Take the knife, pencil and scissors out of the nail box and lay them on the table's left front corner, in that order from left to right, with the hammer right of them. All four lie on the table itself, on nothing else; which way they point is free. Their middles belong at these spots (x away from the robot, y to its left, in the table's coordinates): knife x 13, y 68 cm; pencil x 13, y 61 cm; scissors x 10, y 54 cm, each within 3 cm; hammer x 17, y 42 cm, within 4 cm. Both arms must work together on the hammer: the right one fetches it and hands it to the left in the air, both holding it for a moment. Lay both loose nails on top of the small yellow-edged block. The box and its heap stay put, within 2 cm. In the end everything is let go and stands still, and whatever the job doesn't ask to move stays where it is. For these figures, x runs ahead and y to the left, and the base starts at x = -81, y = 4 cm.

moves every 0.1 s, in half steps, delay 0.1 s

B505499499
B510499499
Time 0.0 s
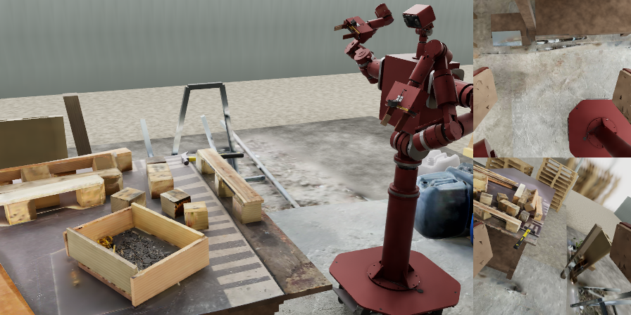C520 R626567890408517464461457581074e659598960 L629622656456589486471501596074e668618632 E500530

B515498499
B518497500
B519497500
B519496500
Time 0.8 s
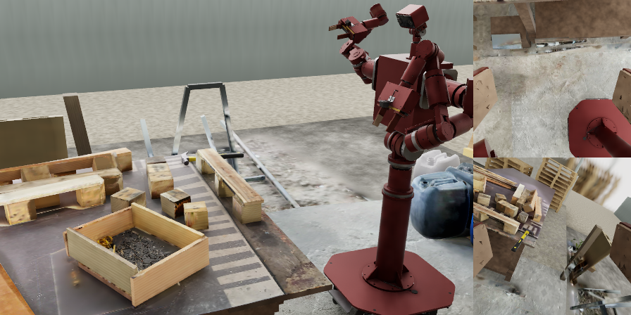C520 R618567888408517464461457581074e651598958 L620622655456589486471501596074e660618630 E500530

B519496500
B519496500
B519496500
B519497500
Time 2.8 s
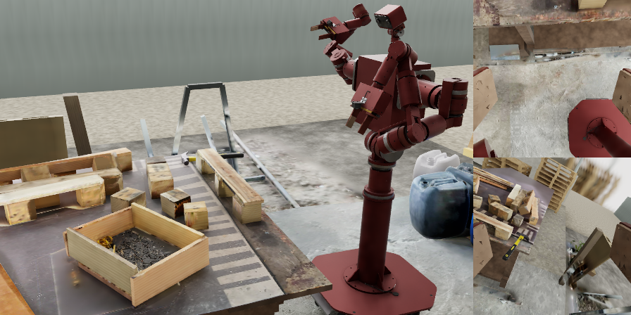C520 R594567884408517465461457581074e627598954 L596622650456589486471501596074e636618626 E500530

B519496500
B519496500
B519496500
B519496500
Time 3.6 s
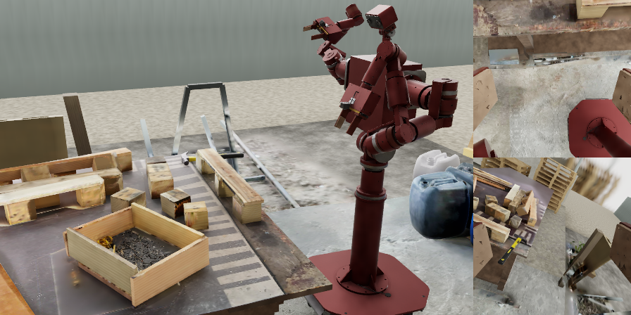C520 R585567882408517465461457581074e618598952 L586622649456589486471501596074e626618624 E500530

B519496500
B519496499
B519496499
B519497500
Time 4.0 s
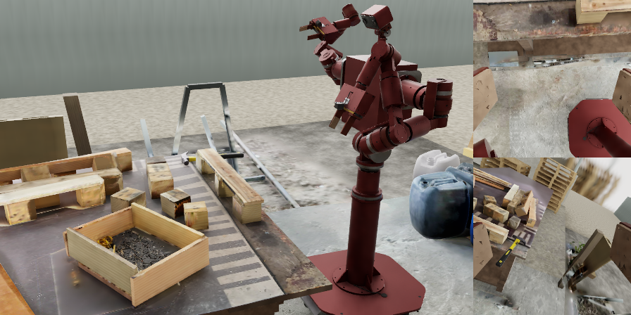C520 R580567882408517465461457582074e613598952 L582622648456589486471501596074e621618623 E500530

B519497500
B519497499
B518496499
B518496500
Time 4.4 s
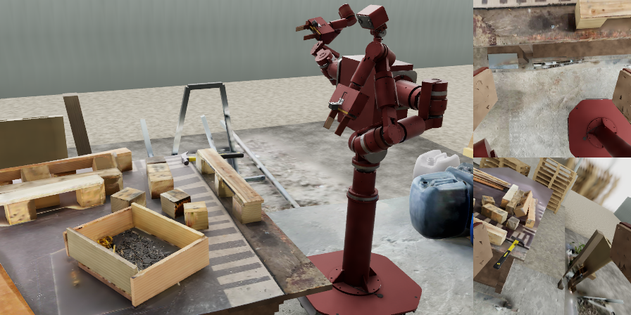C520 R575567881408517465461457582074e609598951 L577622647456589486471501596074e616618622 E500530

B518496500
B519497500
B519497500
B519497499
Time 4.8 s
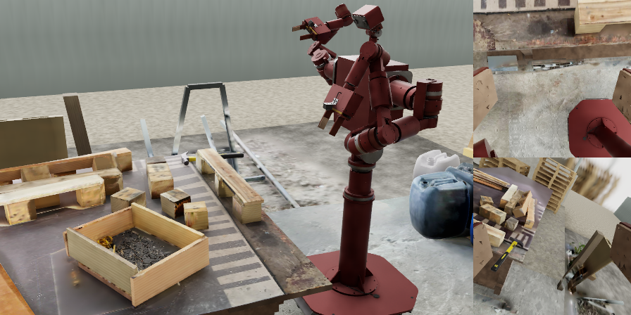C520 R570567880408517465461457582074e604598950 L572622646456589486471501596074e611618622 E500530

B519496499
B519496500
B518496500
B518496499
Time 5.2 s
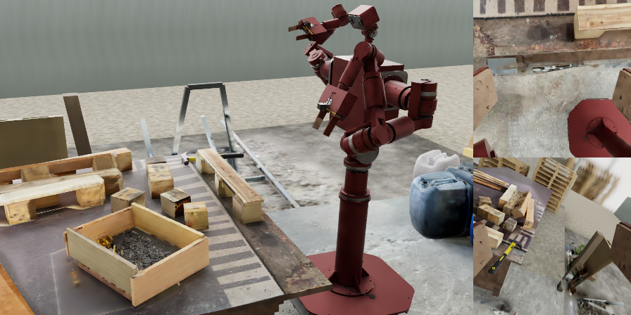C520 R566567879408517465461457582074e599598949 L567622646456589486472501596074e606618621 E500530

B518497499
B519497500
B519497500
B519496500
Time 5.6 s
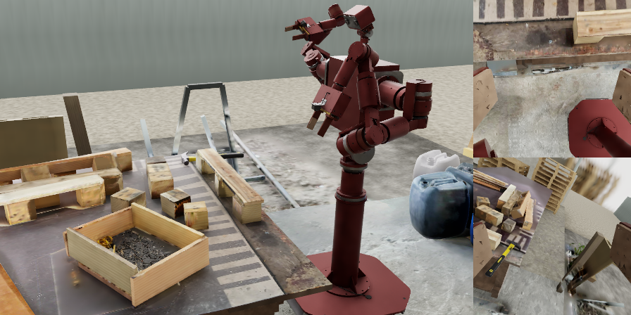C520 R561567878408517465461457582074e595598948 L562622645456589486472501596074e602618620 E500530

B519496499
B519496499
B519496500
B519497500
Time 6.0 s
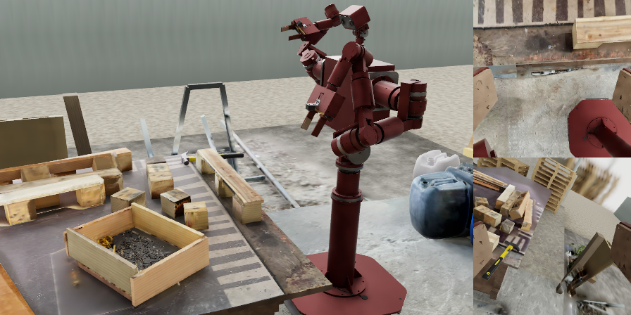C520 R556567878408517465461457582074e590598947 L557622644456589486472501596074e597618619 E500530

B518497500
B518497500
B518496499
B519496499
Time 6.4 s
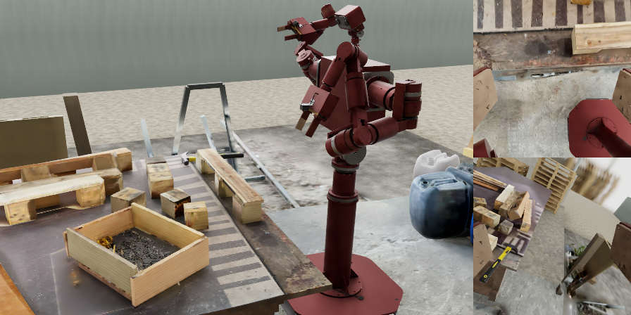C520 R552567877408517465461457582074e585598947 L552622643456589486472501596074e592618618 E500530

B519496499
B519497500
B519497500
B518497500
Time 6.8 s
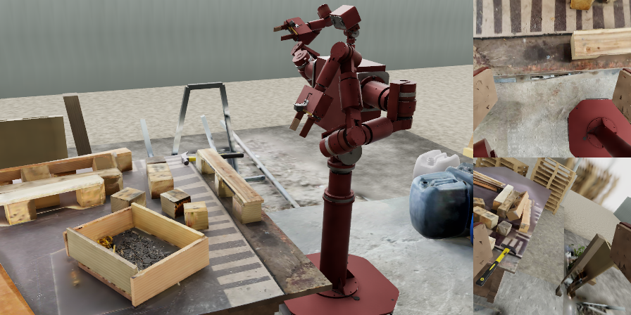C520 R547567876408517465461457582074e581598946 L547622642456589486472501596074e587618617 E500530

B518496500
B518496499
B514497499
B509498500
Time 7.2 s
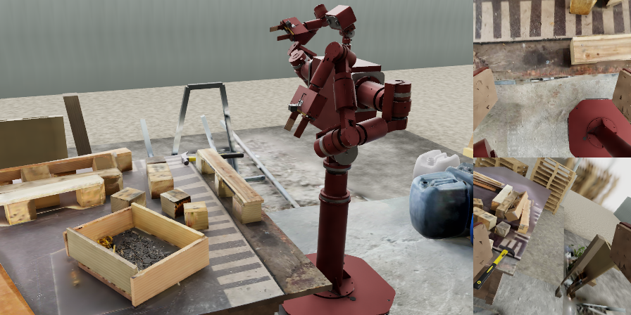C520 R542567875408517465461457582074e577598945 L543622642456589486472501596074e583618617 E500530

hold
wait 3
R498498499e500498500
R495496496499500497500e503492499
R488492492496502492500e505486497
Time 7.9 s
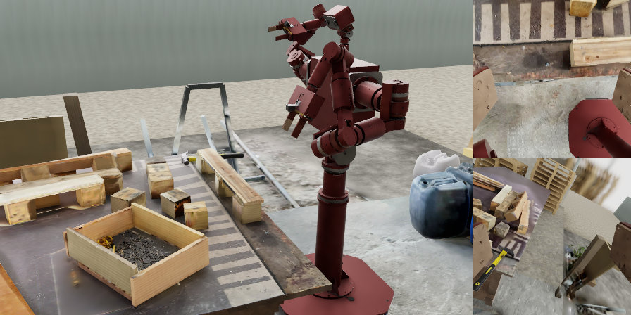C520 R541567875408517465461457582074e576597945 L542622641456589486472501596074e581618616 E500530

R479488487495502490500e509476499
R472486483494502487500e508472496
R463484478492504485500e506462494
R453484475493504483500e505454491
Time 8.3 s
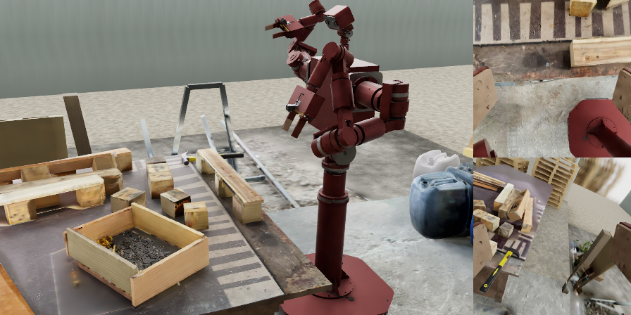C520 R535564871409524466459466585074e577591944 L542622641456589486472501596074e581618616 E500530

R445486470494506479500e502446488
R436490465492508479500e497438484
R426494462492508479500e490438480
R415502456493508477500e483432476
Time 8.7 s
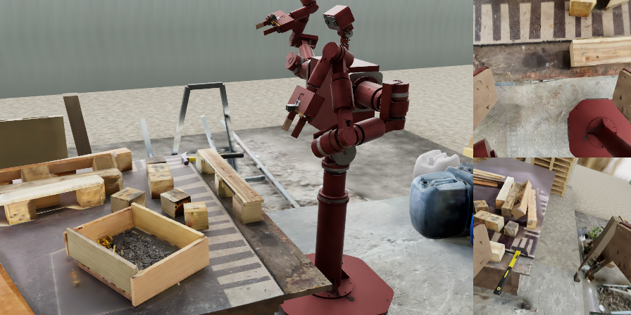C520 R522561864412536469459477588074e576580940 L542622641456589486472501596074e581618616 E500530

R406512453495508475500e472430470
R399524449495510475500e461430464
R392536445495510475500e450432459
R388552443499508477500e441438454
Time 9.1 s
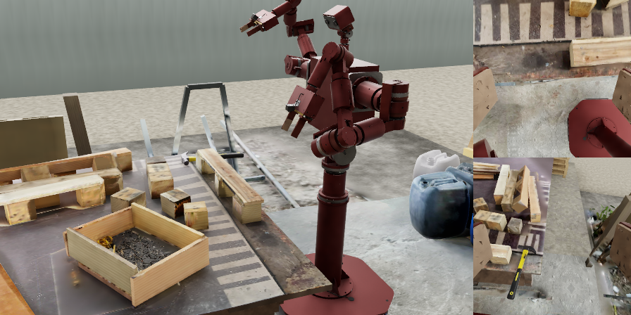C520 R501565853417549472463489592074e568566933 L542622642456589486472501596074e581618616 E500530

R388568442499508477500e430444449
R392584438499508477500e421452444
R396600438501508477500e412462439
R402616438503506478500e407474435
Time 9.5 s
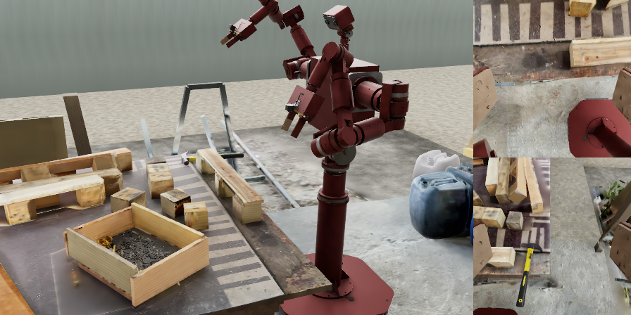C520 R478581840425562477467496594074e553556922 L542622642456589486472501596074e581618616 E500530

R412626439503504478500e407488435
R423640438503502478500e403500434
R439644441502500480500e409512436
R451652443503500478500e409524436
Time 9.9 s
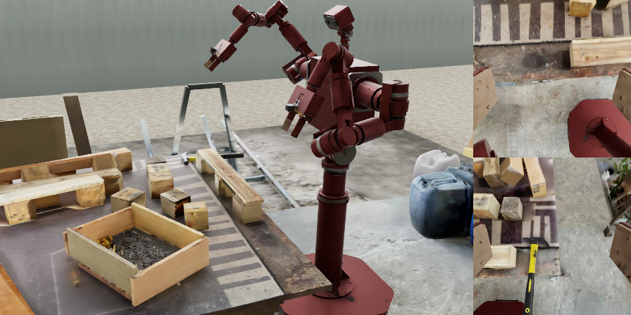C520 R461609827435573479469500595074e534555909 L542622642456589486472501596074e581618616 E500530

R466654447502500480500e415534437
R482650452502498482500e424540442
R493644456502496482500e431546447
R503638459502496482500e438550451
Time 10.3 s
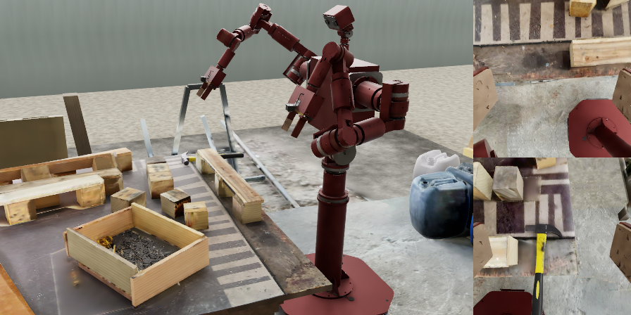C520 R455641817447582479469503595074e518562897 L542622641456589486472501596074e581618616 E500530

R509624465501498484500e449548456
R514612469500498485500e458546461
R518592476499496489500e467540471
R519576481499498491500e476534478
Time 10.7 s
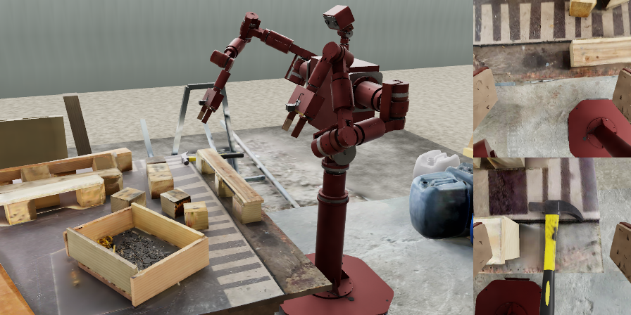C520 R458664810456587478467507594074e508571889 L542622641456589486472501596074e581618616 E500530

R514554488500498494500e483526482
R509532492e488516490
R503512497e495508494
hold
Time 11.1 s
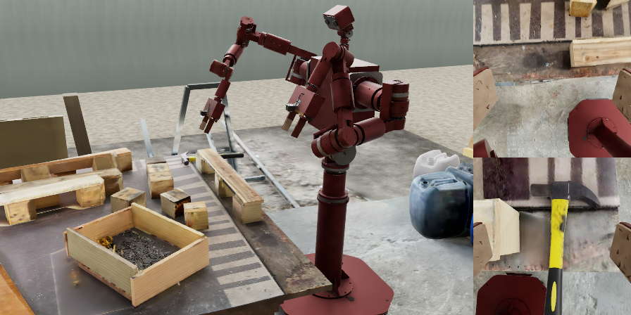C520 R459672808458588478467508594074e505575886 L542622641456589486472501596074e581618616 E500530

hold
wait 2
R496534499498500499500e490520497
R497604497492498498500e477560495
R511654497487496494500e470590495
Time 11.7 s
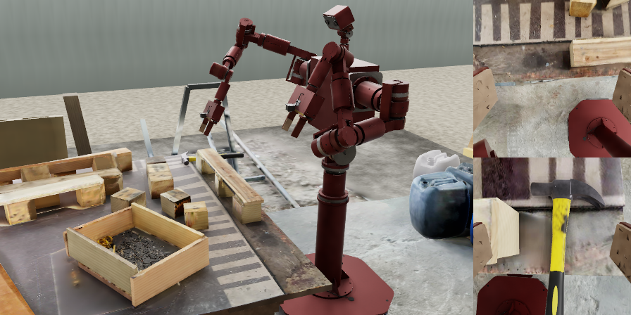C520 R458681807459588475466511594074e504580886 L542622641456589486472501596074e581618616 E500530

R522632503491496495500e478576497
R514556502e492532499
R506512500
hold
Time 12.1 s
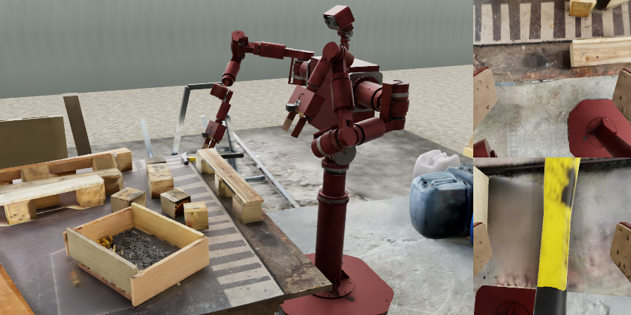C520 R461698808461588472465515593074e500591885 L542622641456589486472501596074e581618616 E500530

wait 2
R500502500
R501504498
R501504498
R501504498
R501504498
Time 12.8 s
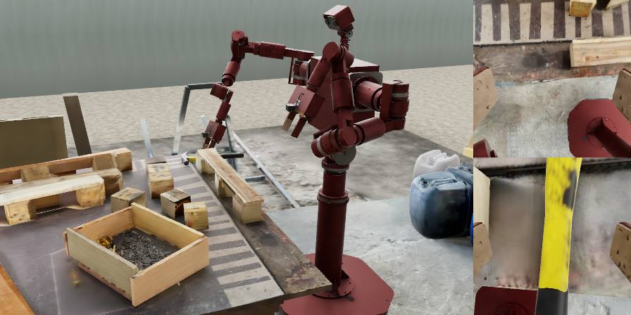C520 R461698808461588471465515593074e500591884 L542622641456589486472501596074e581618616 E500530

R501506498
R501506498
R501504498
R501504498
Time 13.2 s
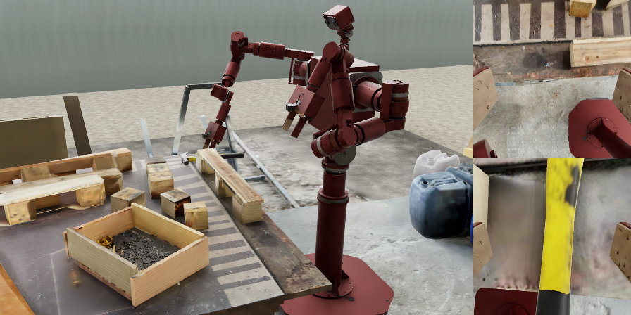C520 R461699807461588471465515593074e500592884 L542622641456589486472501596074e581618616 E500530

R501504498500500500470
R498504499500498500470
R498506499498500499491
R500506500
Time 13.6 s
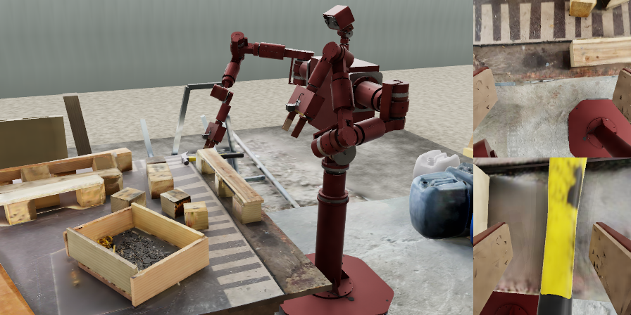C520 R461700807461587471464515592046e500592884 L542622641456589486472501596074e581618616 E500530

R499506502
R500504500
R500504500
R500506500
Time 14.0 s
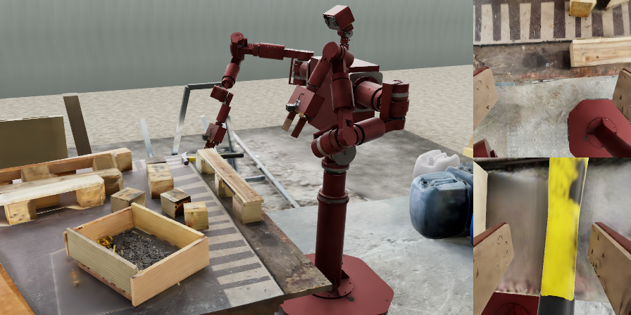C520 R461701807461587471465515592046e499593884 L542622641456589486472501596074e581618616 E500530

R500506500
R500506500
R500504500
R500504500
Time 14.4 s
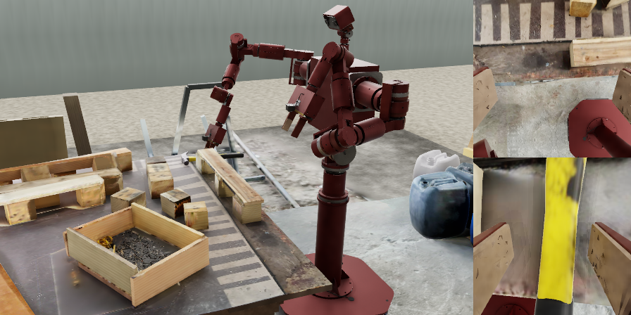C520 R461702807461587471465515592046e499594883 L542622641456589486472501596074e581618616 E500530

R500506500
R500506500
R500504500
R500504500
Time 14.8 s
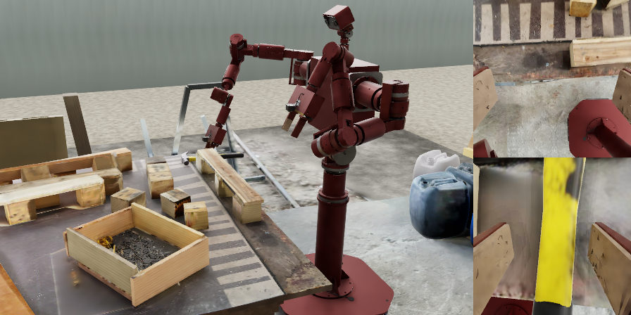C520 R461703807461587471465515592046e499594883 L542622641456589486472501596074e581618616 E500530

R500504500
R500504500
R500504500
R500504500
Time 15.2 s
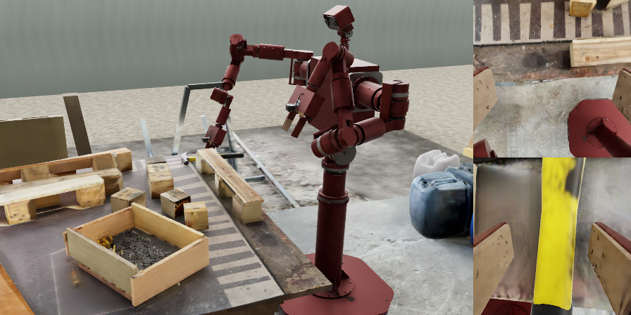C520 R461704807461587471465515592046e499595883 L542622641456589486472501596074e581618616 E500530

R500504500
R500504500
R500504500
R500504500
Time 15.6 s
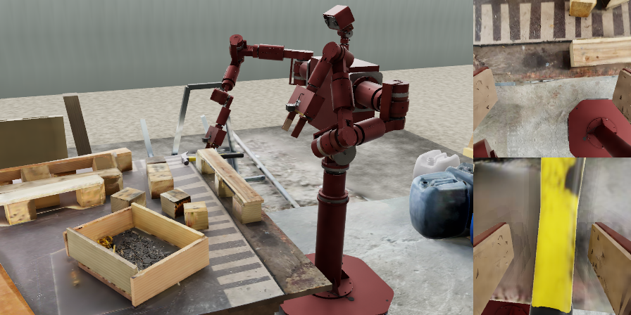C520 R461705807461587471465515592046e499595883 L542622641456589486472501596074e581618616 E500530

R500504500
R500504500
R500504500
R500504500
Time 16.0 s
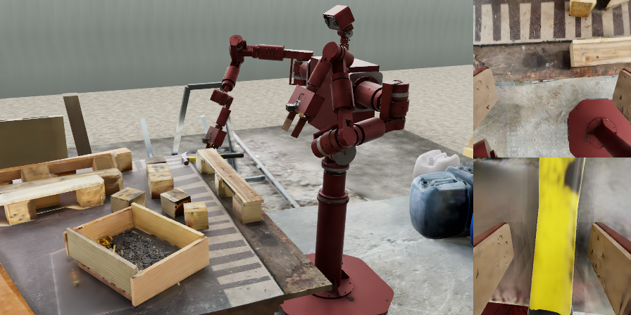C520 R461705807461587471465515592046e499596883 L542622641456589486472501596074e581618616 E500530

R500504500
R500500500
hold
hold
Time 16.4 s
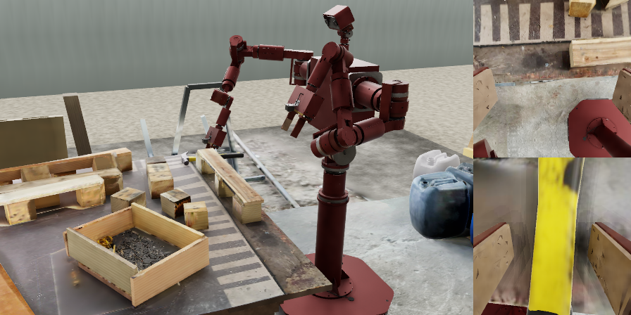C520 R461705807461587470465516592046e499596883 L541622642456589486472501596074e581618616 E500530

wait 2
R500498500
R500498500500500500460
R500500500500500500460
R500500500500500500472
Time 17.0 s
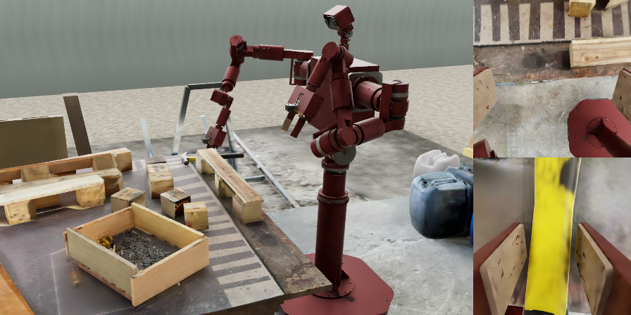C520 R461705807461587471465515592029e499596883 L541622642456589486472501596074e581618616 E500530

R500498500500500500472
R500500500500500500472
R500488500
R500476500
R499460502
R498444499
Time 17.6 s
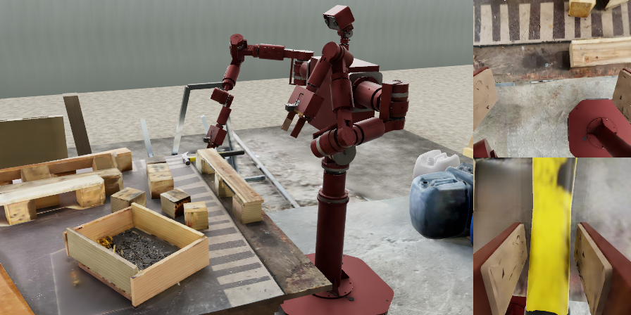C520 R462701807462588471465515593028e500592884 L541622642456589486472501596074e581618616 E500530

R498428499
R498418499500500500475
R496412499499500502475
R500416500500500500475
